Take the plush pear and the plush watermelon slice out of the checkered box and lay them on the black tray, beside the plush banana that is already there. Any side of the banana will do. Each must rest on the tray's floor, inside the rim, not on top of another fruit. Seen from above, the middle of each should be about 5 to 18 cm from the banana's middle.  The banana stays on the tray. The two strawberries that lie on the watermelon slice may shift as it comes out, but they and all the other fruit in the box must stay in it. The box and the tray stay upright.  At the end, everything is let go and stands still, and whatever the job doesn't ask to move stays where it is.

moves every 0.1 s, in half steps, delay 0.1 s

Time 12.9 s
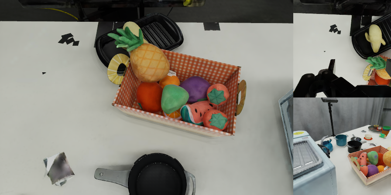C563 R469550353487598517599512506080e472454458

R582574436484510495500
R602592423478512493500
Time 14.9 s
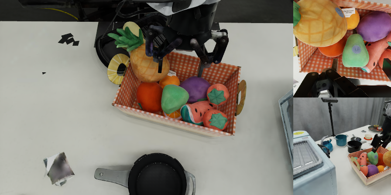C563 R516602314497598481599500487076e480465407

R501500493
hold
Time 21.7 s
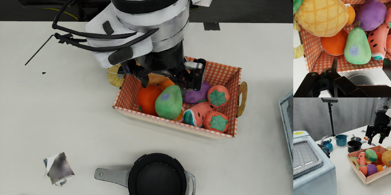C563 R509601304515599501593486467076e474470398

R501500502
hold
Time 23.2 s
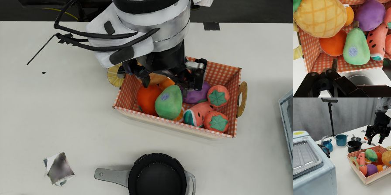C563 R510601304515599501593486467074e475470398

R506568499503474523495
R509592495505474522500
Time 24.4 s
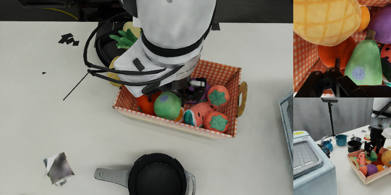C563 R511619306504600505598497482069e479478389

R500512487
R500510491
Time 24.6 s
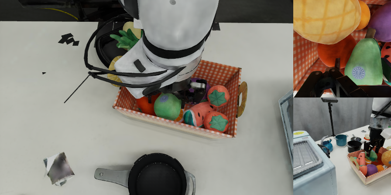C563 R511619305503600504598498481069e479479389

R500506496
hold
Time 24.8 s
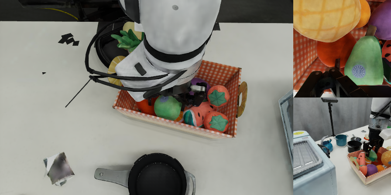C563 R511620304503600504598498481069e479480388

hold
R500500504
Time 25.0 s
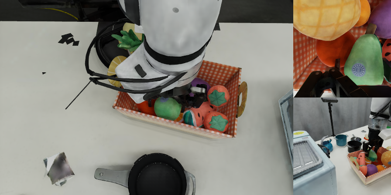C563 R511620304503600504598498481069e479480388

R501500506
R501500506
R499500507
R499500507
R498500505
R500500504
R500500504
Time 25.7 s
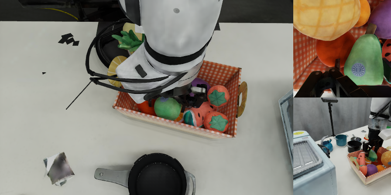C563 R511620304503600504598498481069e479480388

hold
R499500503500500500460
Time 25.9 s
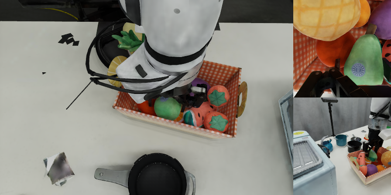C563 R511620304502600504598498481069e479480388

R499498503500500500460
R501500502500500500460
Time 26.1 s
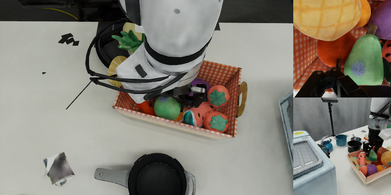C563 R511620304502600504598499481060e479480388

R503504505500500500460
R500504504500500500460
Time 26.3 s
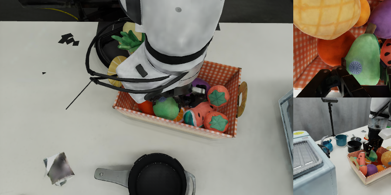C563 R511620304502600504598499481051e480480388

R497502504499500498460
R497502504499500498460
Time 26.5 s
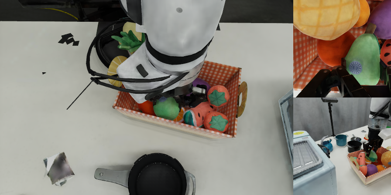C563 R511620304502600504598499481051e480480388

R497502504
R497502504
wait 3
R499482503
R500462504
R500430509
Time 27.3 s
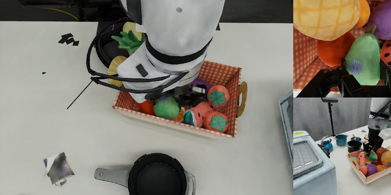C563 R511620304502600504598499481051e480480388

R500398513
R499356532501486506490
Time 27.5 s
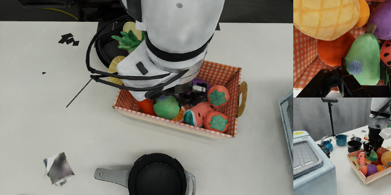C563 R511618304502600504598499481051e479479389

R496322548501470515490
R493332590501458522490
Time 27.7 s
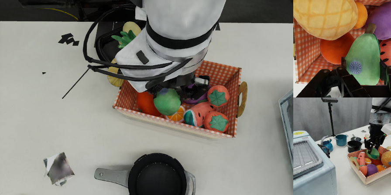C563 R511611306501600505599500483051e479475393

R486354627498450526490
R480400662499446528490
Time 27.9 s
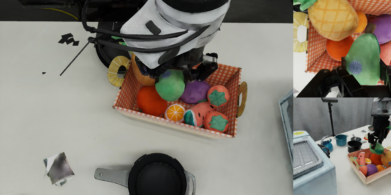C563 R511600311496600505600505493051e479469400

R475434683500446530490
R471462688498446530490
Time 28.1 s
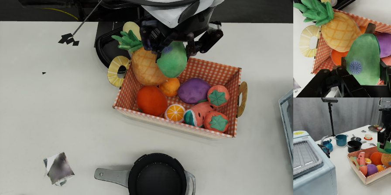C563 R511595322489599505599511505051e480463410

R469476684497446529490
R471502672496444527490
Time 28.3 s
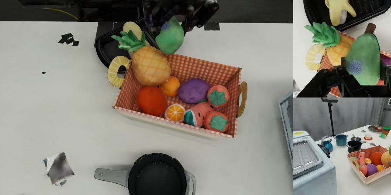C563 R510595337480598505597518518051e480459419

R475522656494444523490
R482546628493448522490
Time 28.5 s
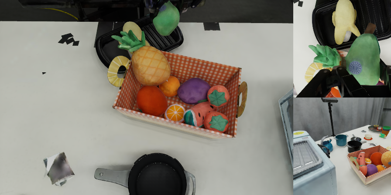C563 R508597350473596503592525531051e481456426

R487564602492452520490
R495556566491464514490
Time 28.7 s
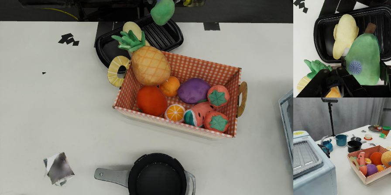C563 R506602362466594499585531543051e481455430

R502546538493472508490
R511524508493484504490
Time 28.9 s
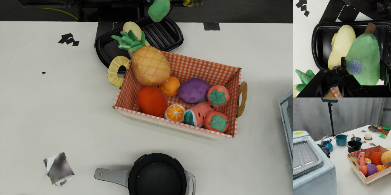C563 R504608369462592495579535551051e482456430

R516506487494492501490
R519494476495496498490
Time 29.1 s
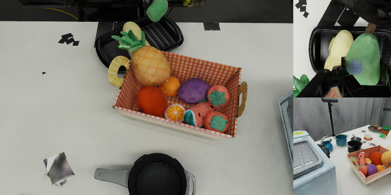C563 R503610372460592494576536554051e482456429

R520490474494496497490
R521488471494496497490
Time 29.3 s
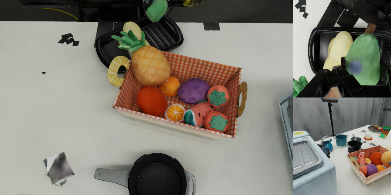C563 R503611372460592494576536554051e483456428

R521488471494498497490
R516488475495498498490
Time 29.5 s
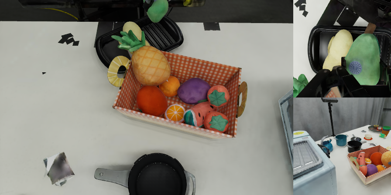C563 R504611372461592493576536554051e483456428

R513490482
R507494492
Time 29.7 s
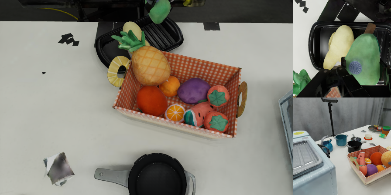C563 R505610370462592492576537554051e483456428

hold
hold
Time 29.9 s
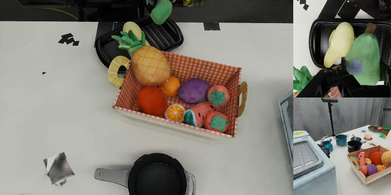C563 R506609369462592491576537554051e483456428

hold
R496500502
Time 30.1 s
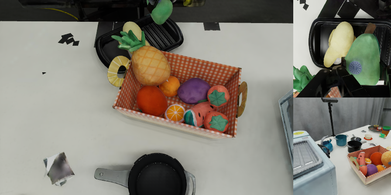C563 R506609369462592491576537554051e483456428

R496500502
R496500502
R496500502
R496500502
R496500502
R496500502
R496522500
R496542497
R498576496
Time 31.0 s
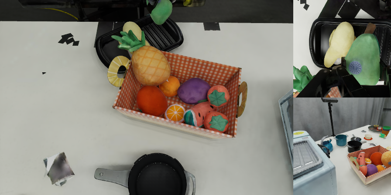C563 R505610369461592490575538554051e483456428

R502602495
R507606492503504494490
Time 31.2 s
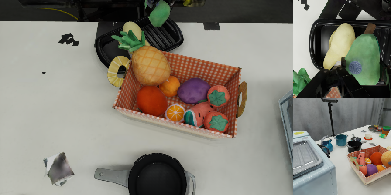C563 R504614369459591489574540554051e484458423

R512600493505504493490
R514582492505504493490
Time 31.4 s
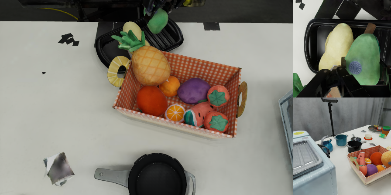C563 R504621369459591489574540554051e485461416

R516564492503502494490
R516540492502502495490
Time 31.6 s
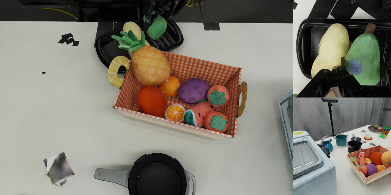C563 R503626369459591490574539554051e486464409

R514524492501502493490
R512512493499500494490
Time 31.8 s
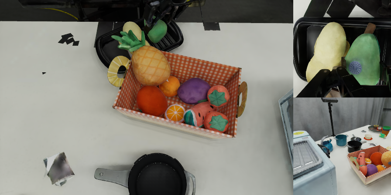C563 R504629369459591491575539554051e487466406

R512506493499500494490
R511506494499500494490
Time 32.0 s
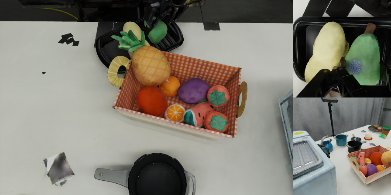C563 R504630369459591491575539554051e487467406

R511506494501500493490
R512506496
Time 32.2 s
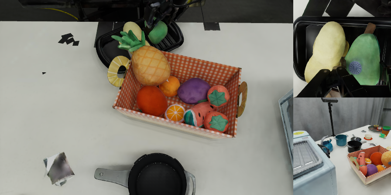C563 R504630369460591491575539553051e487467406

R510504497
R506504499
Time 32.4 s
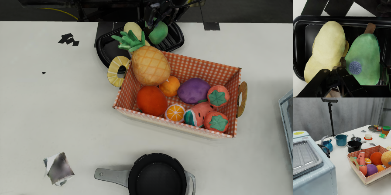C563 R505630368461592491576538553051e487467406

R504504500
R503504501
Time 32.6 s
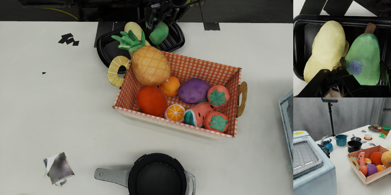C563 R505630368462592491576537553051e487467406

R503502501
R501502502
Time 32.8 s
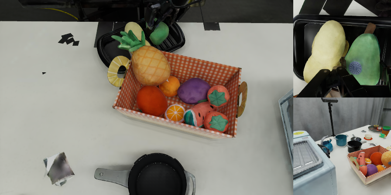C563 R505630368462592490576537553051e487467405

hold
hold
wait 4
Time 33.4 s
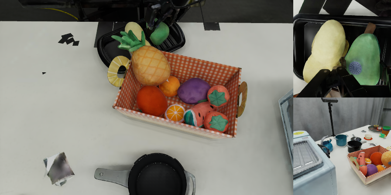C563 R505630368462592490576537554051e487467405

hold
R499502503501500502519
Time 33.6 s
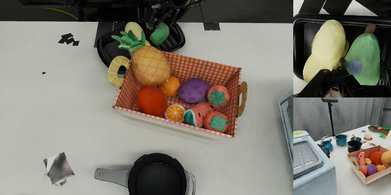C563 R505630368462592490576537554051e487467405

R499500503501502502519
R499500503501502502519
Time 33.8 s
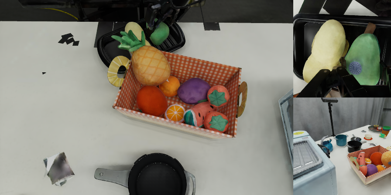C563 R506630368462592491576537554058e487467405

R499498503500502500512
R499494498
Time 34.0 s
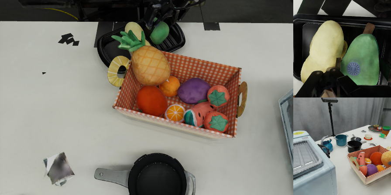C563 R506631368462592491576536554068e487467405

R498490496
R505472497
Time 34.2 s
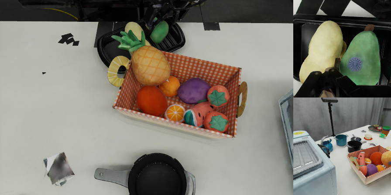C563 R506631369462592492576536554070e487468404

R512454501
R521422500496502502500
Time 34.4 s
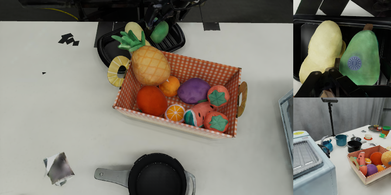C563 R507631369463592492577535553070e487467405

R521394498495502503500
R512364480484526495500
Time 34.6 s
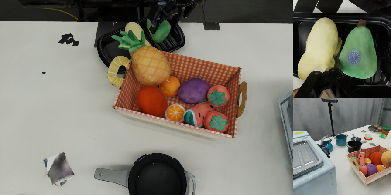C563 R510628368464593493578534553070e487466408

R502344465476548488500
R497360427468564483500
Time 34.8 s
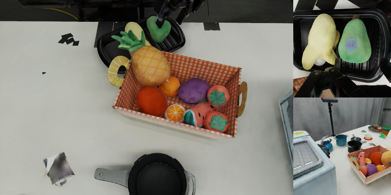C563 R515620367467594494583533546070e486462414

R495386398465572480500
R500428377465578478500
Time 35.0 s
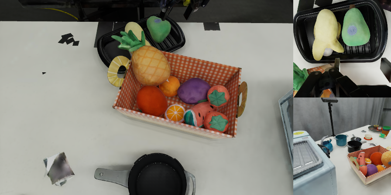C563 R517609360471595491591530530070e484458422

R512464362467584477500
R525490351470586473500
